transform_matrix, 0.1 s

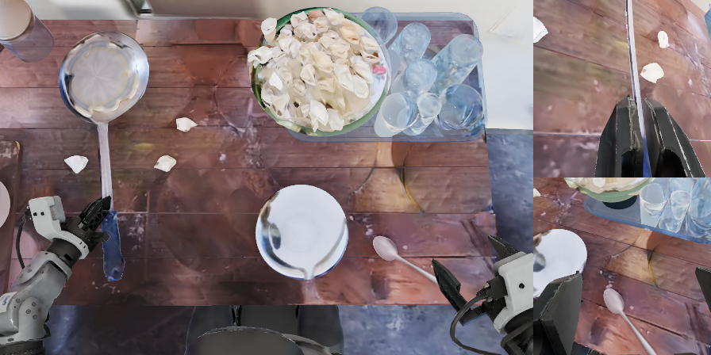R 165 -277 244, 74 33 -58, 38 -92 -3, 80. L 260 276 78, 80 -33 -51, 0 -84 54, 7. Camera 150 -7 865, 19 0 -98, 0 -100 0
right matrix: 0.548 0.383 0.743 0.165 0.202 -0.923 0.326 -0.277 0.811 -0.028 -0.584 0.244; gripper: 0.080
left matrix: 0.604 -0.001 0.797 0.260 0.432 -0.840 -0.328 0.276 0.670 0.542 -0.507 0.078; gripper: 0.007

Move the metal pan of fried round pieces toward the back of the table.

right matrix: 0.549 0.384 0.743 0.165 0.203 -0.923 0.327 -0.277 0.811 -0.028 -0.584 0.244
left matrix: 0.589 -0.018 0.808 0.265 0.429 -0.840 -0.331 0.274 0.685 0.542 -0.488 0.078; gripper: 0.000
